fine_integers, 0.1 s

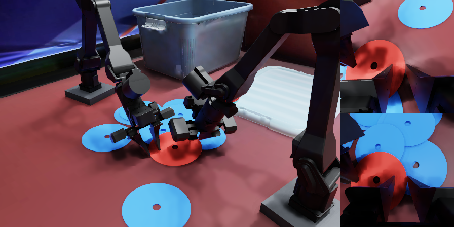R 31 -86 26, 16 49 -86, 91 -42 -7, 27. L -86 -31 17, -1 -59 -81, -94 28 -19, 26. Camera -516 -527 499, 62 62 -49, 71 -71 0
3063,-8643,2574,-23180,-14519,-5831,2674,-8551,-3085,1744,15394,-21946,7098,2599

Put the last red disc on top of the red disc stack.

2717,-8425,4024,-22988,-14494,-5561,2568,-7934,-3101,3114,15661,-21948,7365,2551
